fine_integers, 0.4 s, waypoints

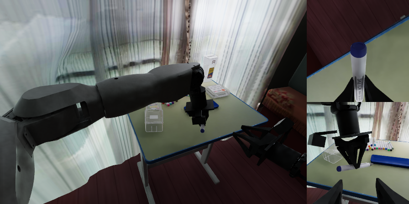R 486 -220 157, 82 56 -9, 57 -82 0, 45. L 592 -136 91, -15 -27 -95, 22 93 -30, 13. Base. Camera 154 61 536, 80 0 -60, 0 -100 -1
48636,-22049,15684,-19666,-6083,-18031,4504,59229,-13551,9090,-3706,-29731,4401,1309,0,0,0

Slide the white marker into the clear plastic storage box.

48473,-20960,15413,-19361,-6202,-18031,4470,59225,-11746,14144,1227,-26031,6694,0,0,0,1
